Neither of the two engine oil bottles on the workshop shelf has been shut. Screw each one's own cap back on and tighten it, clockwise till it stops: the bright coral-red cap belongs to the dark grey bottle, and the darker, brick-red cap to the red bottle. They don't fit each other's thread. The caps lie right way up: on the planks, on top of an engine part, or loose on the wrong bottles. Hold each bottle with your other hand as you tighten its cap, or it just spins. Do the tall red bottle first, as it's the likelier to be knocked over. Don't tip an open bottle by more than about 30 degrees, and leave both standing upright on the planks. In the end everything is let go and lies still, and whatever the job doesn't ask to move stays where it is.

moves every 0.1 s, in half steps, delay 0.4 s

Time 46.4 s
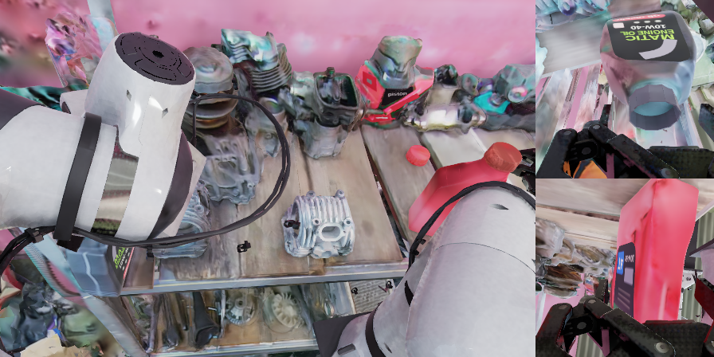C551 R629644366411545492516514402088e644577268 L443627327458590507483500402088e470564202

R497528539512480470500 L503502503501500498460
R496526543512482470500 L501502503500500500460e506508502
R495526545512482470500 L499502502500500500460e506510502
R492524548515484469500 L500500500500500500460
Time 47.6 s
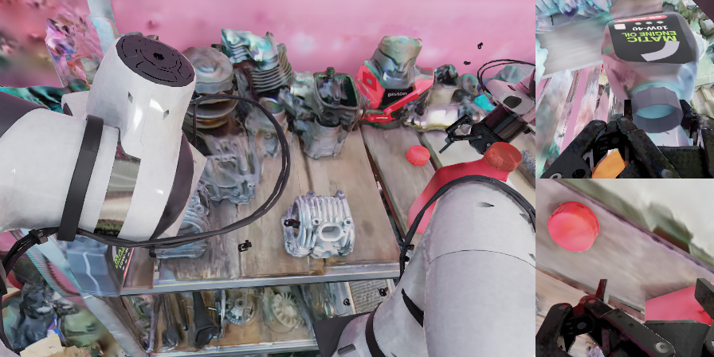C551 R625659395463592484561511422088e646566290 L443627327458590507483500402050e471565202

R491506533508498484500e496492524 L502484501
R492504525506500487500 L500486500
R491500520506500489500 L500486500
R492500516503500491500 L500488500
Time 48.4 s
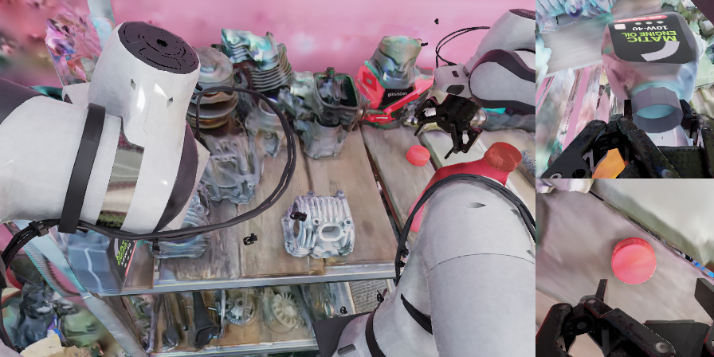C551 R618661413492600496566502425088e644561302 L445624327458591507483500401050e471565202

R495502509502498494500 L500488500
R497502503 L498490499
L498492499
R504502499 L498492499
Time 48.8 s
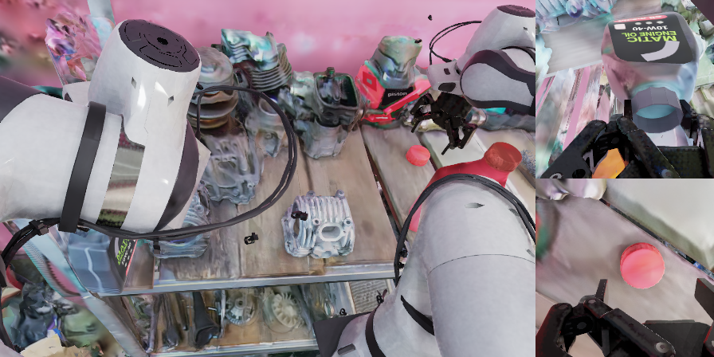C551 R617661416497600499566501425088e643560304 L445624327458591507483500402050e471565202

L497492501
L500494500
hold
hold
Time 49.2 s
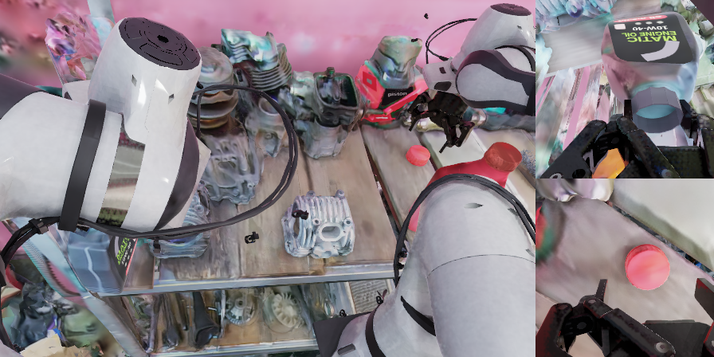C551 R616661417499600499566500425088e643559305 L445624327458591507483500402050e471565202

hold
hold
hold
L502482501
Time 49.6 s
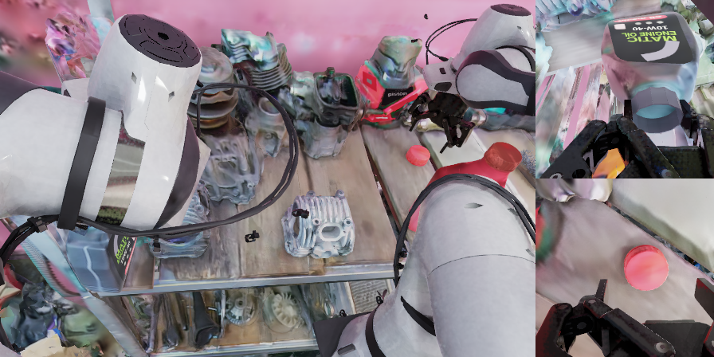C551 R617661417499600499567500426088e642559305 L445623327458590507483500402050e471565202

L506466502
L508442503
L505432504
L503446503
L509450505
L512446508
L513434511e502466520
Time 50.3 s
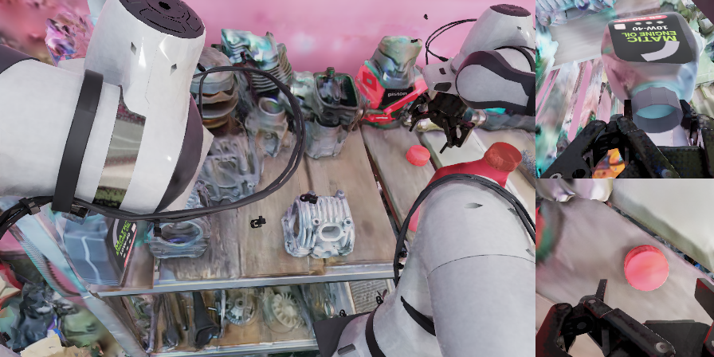C551 R617661417499600499567500426088e642559305 L446614328458590508483500402050e472564203

L533454520497502497490e505460527
L553476531
L558484533501502498490
L558490533501506498490
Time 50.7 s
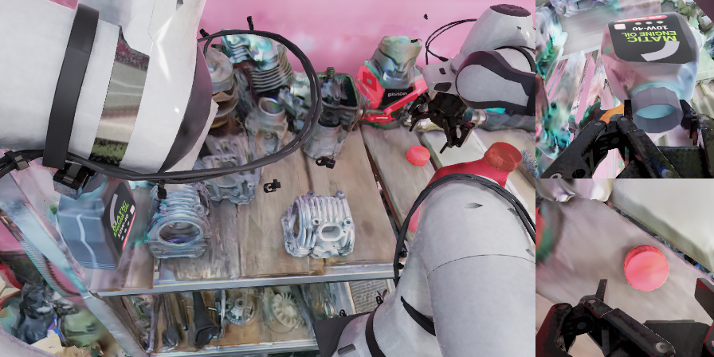C551 R617661417499600499567500426088e642559305 L447604329458590508483501402050e473563205

L564498530499510496490
L566502529499510496490
L564500535499512497490
L563500539499514497490
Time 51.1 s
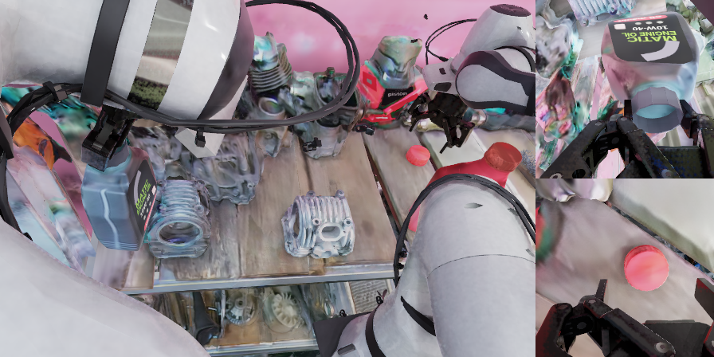C551 R617661417499600499567500426088e642559305 L457596335459591509480501402050e475556212

L564502537499514496490
L562502536499518497490
L564502535499520497490
L565502537501520498490
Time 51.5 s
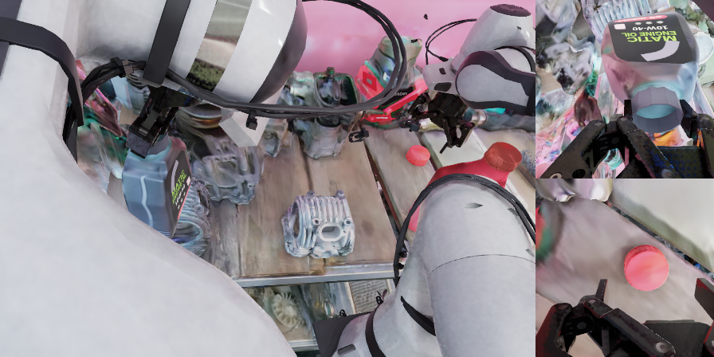C551 R617661417499600499567500426088e642559305 L470595341461591512472501404050e477552216

L563502539499522497490
L564504537498522499490
L564504535499520497490
L564502537501522498490
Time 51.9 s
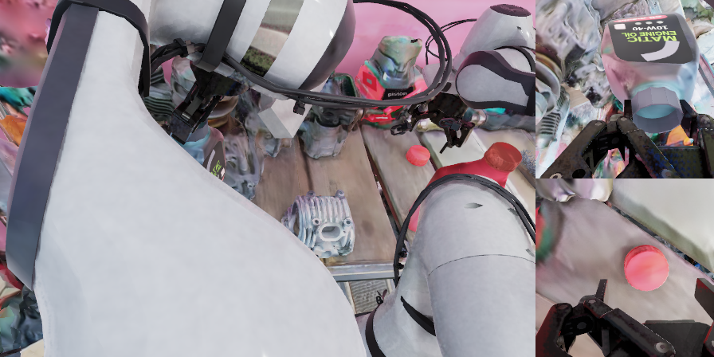C551 R617661417499600499567500426088e642559305 L481595348463592516461501408050e479549221

L563502539501524498490
L562502536499524497490
L564502537499522497490
L565502539499522497490
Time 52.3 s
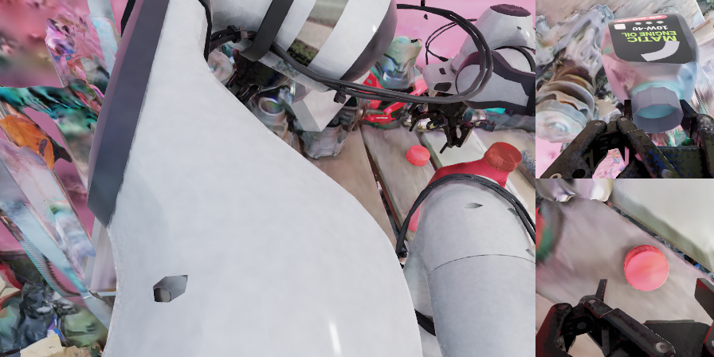C551 R617661417499600499567500426088e642559305 L495595356467592522445501416050e481547227

L565504537499522497490
R501512498 L564504537499522497490
R501526498 L564500537499520497490
R498532499 L564500535499520497490
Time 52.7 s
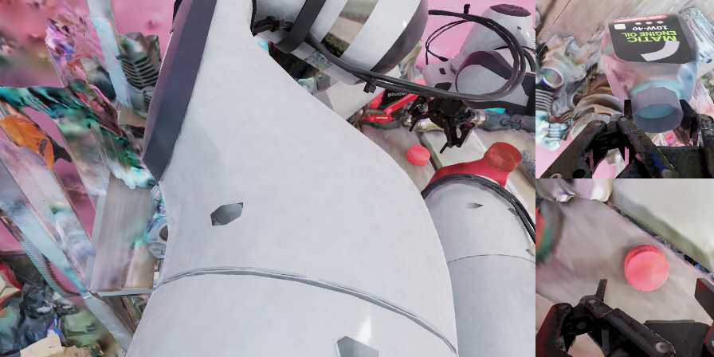C551 R617661417499600499567500426088e642559306 L507595364471592528432501427050e482545234

R497532501 L567502534499518497490
R499534502 L568502536499516497490
R501536503 L567502534499514497490
R499528504502502501460 L567504534499512497490
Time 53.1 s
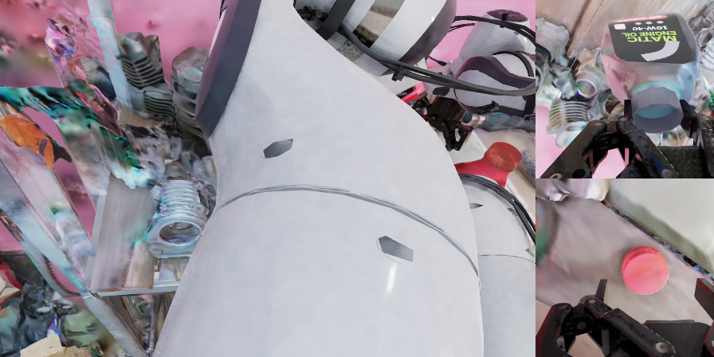C551 R617665416500600499567499426088e643560306 L519595372475592532421500438050e485544242

R499520502502502501460 L565506531499510497490
R499516502500500500460 L568506530499510497490
R497510501500500500460 L567510532499506497490
R499504504500500500460 L568514530
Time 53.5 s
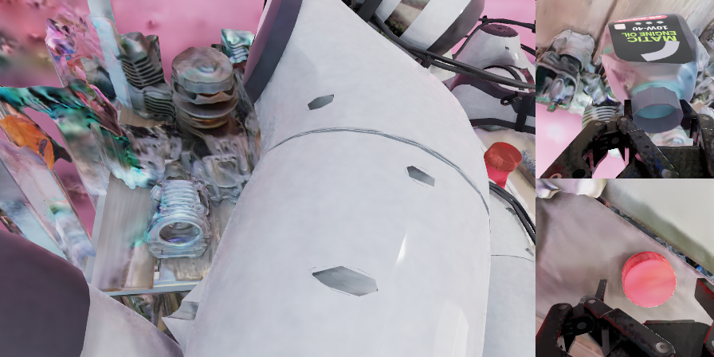C551 R617672416500600499567500426086e643563308 L531596379479592534415500448050e487545252

R499500502500500500460 L567516525499502497490
R500500500500500500460 L559530520
R500500500500500500460 L550544513
L547550512
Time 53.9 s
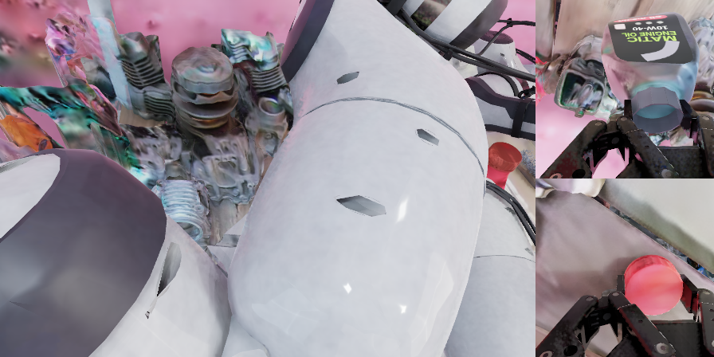C551 R617674416500600499567500426056e644564308 L544598386481592535412500452050e490549263

L537554509
L526558505
L517560500
R500496500 L516556497
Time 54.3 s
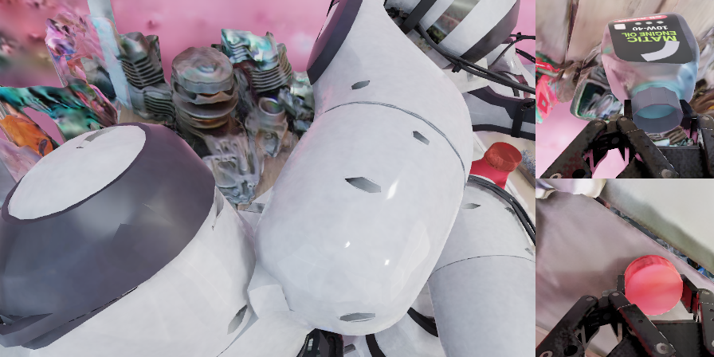C551 R617674416500600499567500426056e644564308 L553605390481592535412499453050e492555272

R500494500 L510544497
R500492500 L508536496
R500494500 L508524496
R498488499 L508520494
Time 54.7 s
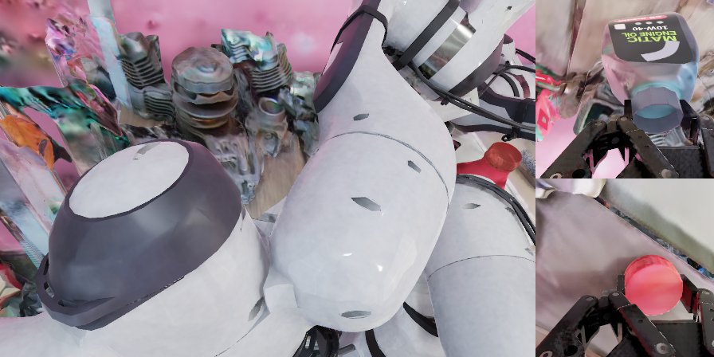C551 R617674416500600499567500426056e644564308 L557619392481592535412499453050e494563276

R499484497 L508516496
R499482497 L508514496
R499486496 L508510496
R499486497 L508506494
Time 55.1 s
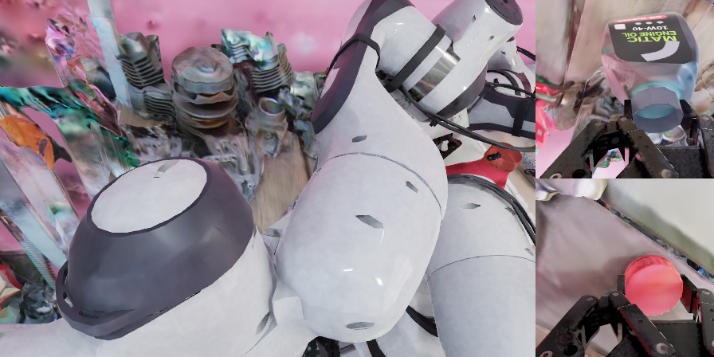C551 R617673416500600500567500425056e644564308 L557627392481592535412499453050e495566275

R499484497 L508506494
R499482497 L508506494
R499486496 L508506496
R499492496 L508504496
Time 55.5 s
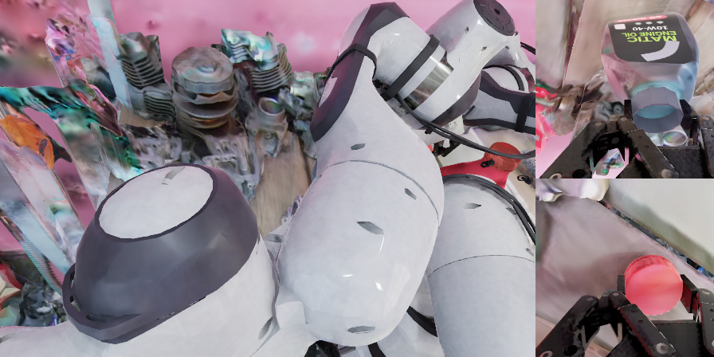C551 R617670417500600500567500425056e644563307 L557630392481592535412499453050e496567274

R499498497 L508504496
L508504496
L508504496
L508504496
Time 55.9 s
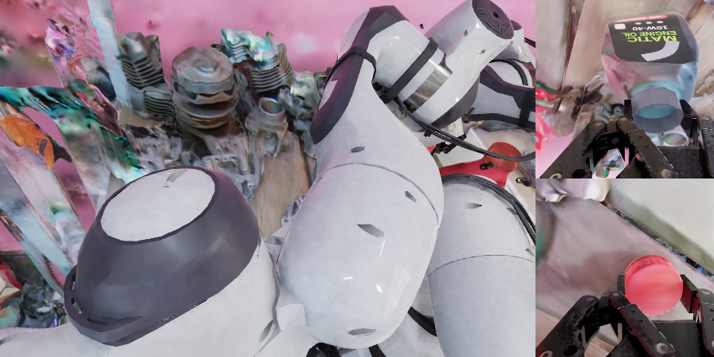C551 R617668416500600500567500425056e643562307 L557631392481592535412499453050e496567274

L508504496
L506504496
L505504498
L503504497
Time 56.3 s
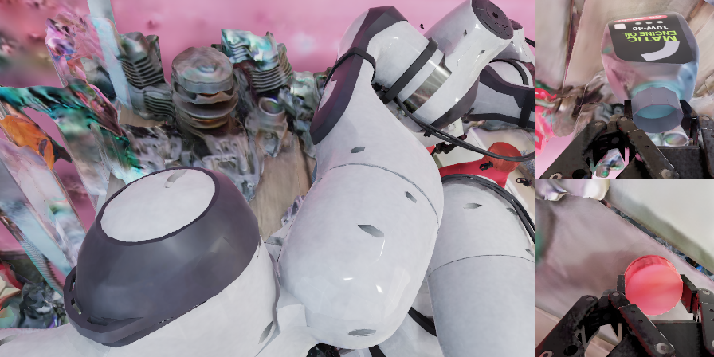C551 R617667416500600499567500425056e643561306 L558631392481592535412500453050e496567274

L503504497
L503502497
L503502497
L503504497
L503504497
L503502497
L503502497
L503504497
L503502497498500499538
L503502497498500499538
L503500497498500499538
L496496501499500502530
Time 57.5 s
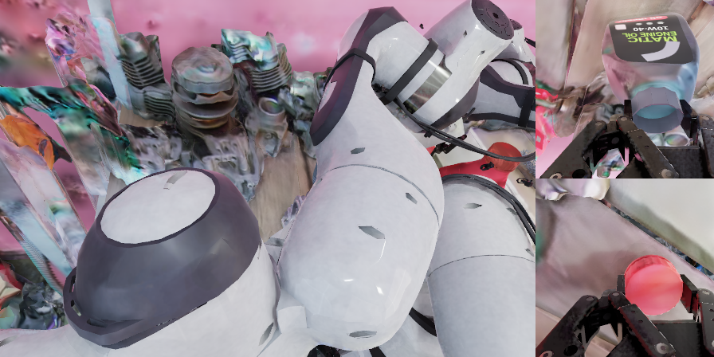C551 R617667416500600499567500426056e643561306 L558631392482592535412500453050e496567274

L496484499502500501521
L500474494501500503511
R492490497500508500490 L503462486499502502500
R482480496501516498490 L501456485499502502500
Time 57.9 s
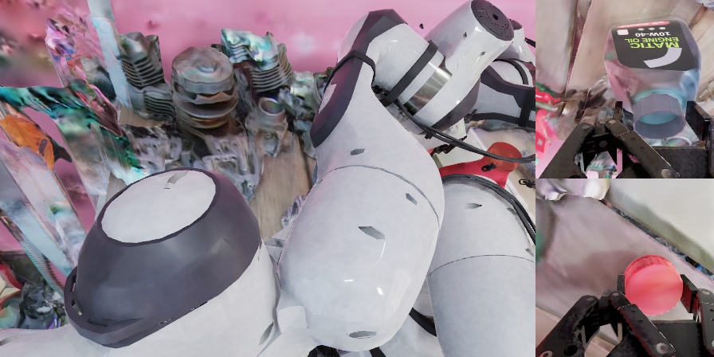C551 R617667416500600499567500426056e643561306 L559632391483592534412501453071e496567274

R468466493499522496490 L498468489503512497500
R459460490499528497490 L493486489506520494500
R455454491501532498490 L487502487510526491500
R453450490501534498490 L487502483510528491500
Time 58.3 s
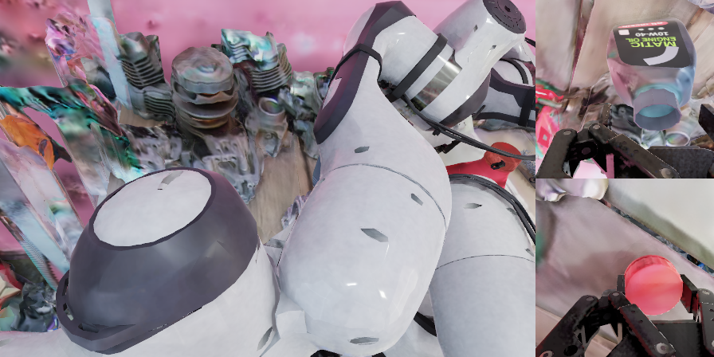C551 R616667416500600499565500424056e643561307 L560628390483592535411501454088e496566273

R470468490501520498490 L489498490504518493500
R472466490500520500490 L486502487504520495500
R463458491501532503490 L487508487507530492500
R468462493500522500490 L486508485507520492500
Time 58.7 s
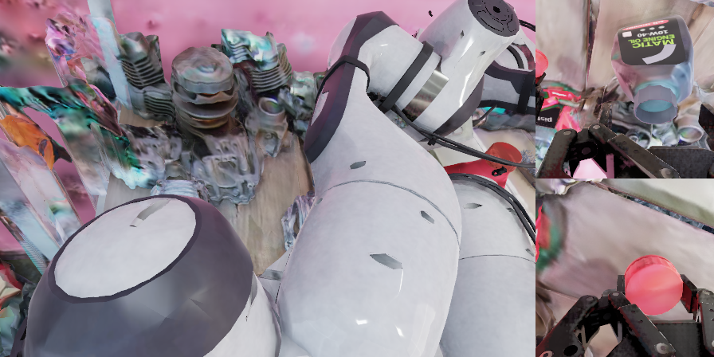C551 R607658415501600500545499411056e640554307 L561625388494591542405508469088e495561263

R472462490499522497490 L481512481508520494500
R466456495500532500490 L491510484508530494500
R472462495502520501490 L484510490504522493500
R474462491501520498490 L481512489506522496500
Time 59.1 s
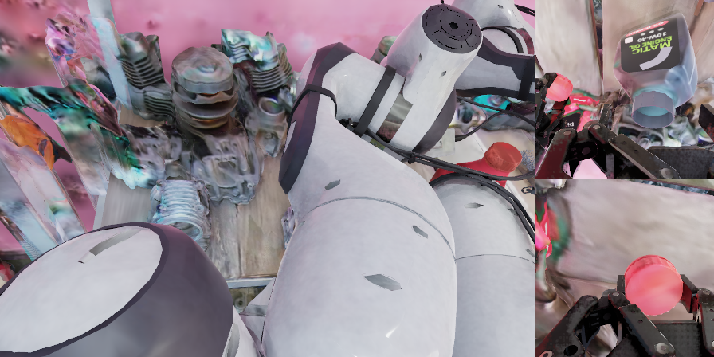C551 R599650414501600500528500404056e638549305 L559626385507589546402515485088e493556255

R467456491501532503490 L491512489510532497500
R475464493500520500490 L486514491508520496500
R474464489499520497490 L484512492508520496500
R465460490500532500490 L494508494510532497500
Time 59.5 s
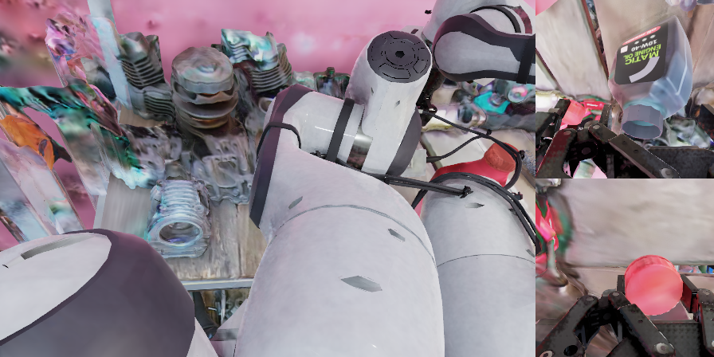C551 R593643413501600500511500401056e635544305 L556629382518586548402520502088e490550250

R452446486500536500490 L482514496511538498500
R454450480499538497490 L480512502513536500500
R452458479500536500490 L490508503513536500500
R450462479500536500490 L488510504515536501500
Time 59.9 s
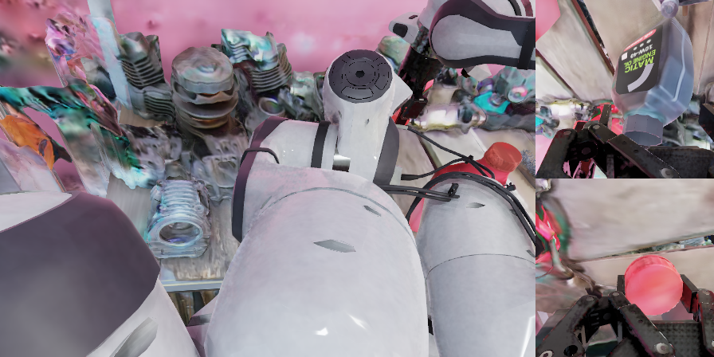C551 R586635412500600500491500400056e632540304 L554631380529582550404521521088e486544252

R445466475501536498490 L487506506516534501500
R443468474501536498490 L487502506516534501500
R464482481501520498490 L496502501508522501500
R474488485500518500490 L494500500509518499500
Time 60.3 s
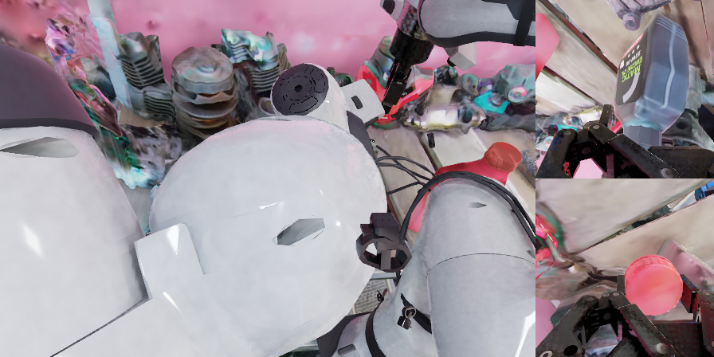C551 R575626408500600500464500407056e627534303 L551634380541577548413517547088e481535260

R469488481501524503490 L492500499513522500500
R460486480502520501490 L490504499511520499500
R477490486501512498490e480482491 L494500500506512500500
R486494491500510500490e484486492 L498498499507510498500
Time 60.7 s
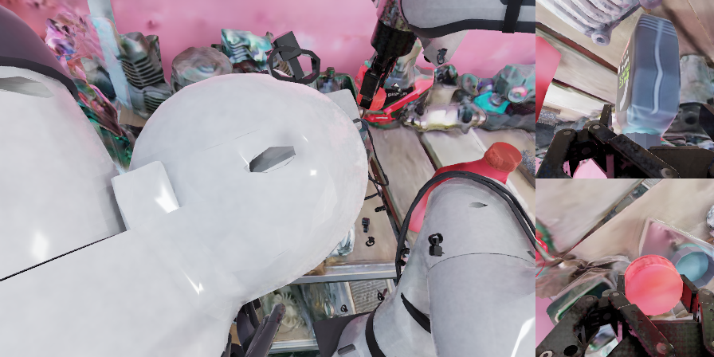C551 R565621404501600499445500416056e623529302 L548636381549574547424510564088e479533263

R484492490502512501490 L496502494509512499500
R482494490502512501490 L493504496507512498500
R486496491500510500490 L496500499507510498500
R489494494500508500490 L498498499507508498500
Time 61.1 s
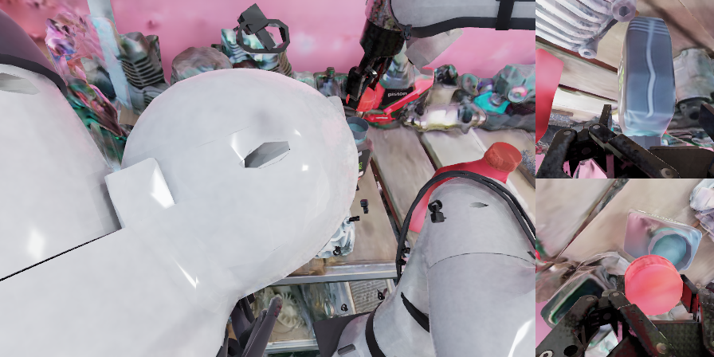C551 R559619401501600499435500424056e620527301 L546637381554571546431505572088e479533263

R489494494500508500490 L498500499504508499500
R489494494500508500490 L499500497504508499500
R490496492502506501490 L496498501505508498500e505506491
R493496496 L498500499504506499500
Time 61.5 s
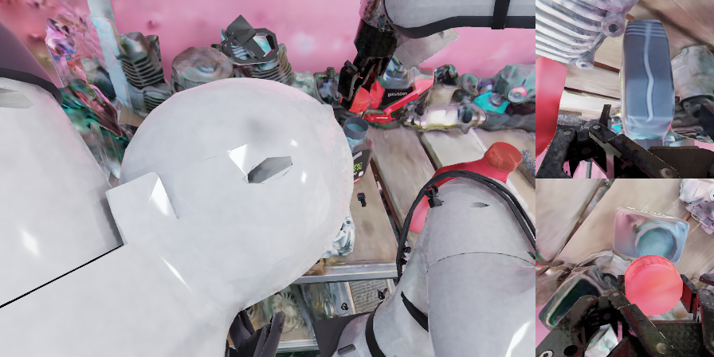C551 R556618399500600499429500429056e619525300 L544638380557568546436502577088e479533261

R499498497
R504496501 L506496500
R502496501 L504494501
R502496501 L504494501
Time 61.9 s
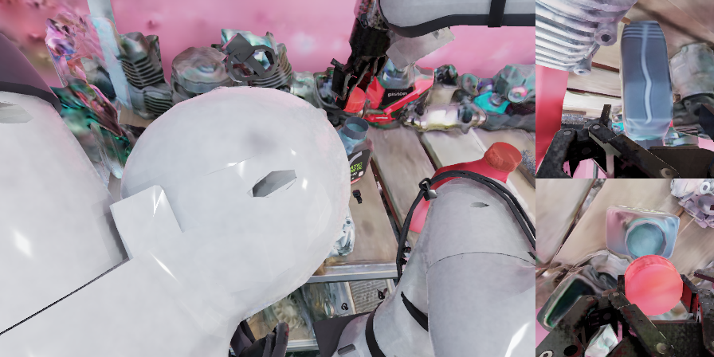C551 R553618398500600500426500433056e618524300 L543638380559567545439500579088e479534260

L502496501
hold
hold
hold
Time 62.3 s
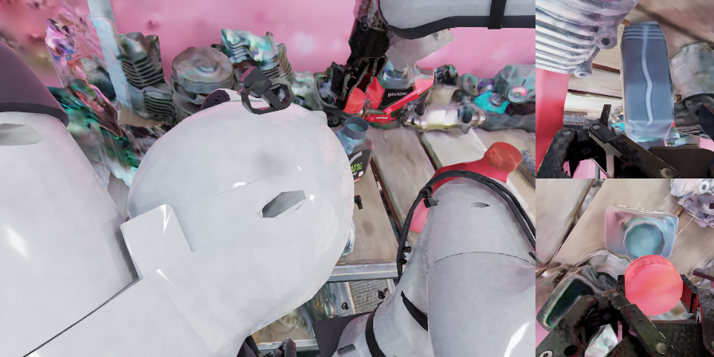C551 R553618398500600500426500433056e618524300 L543639379559567545440500580088e480535259

hold
hold
hold
R512506489 L510512508
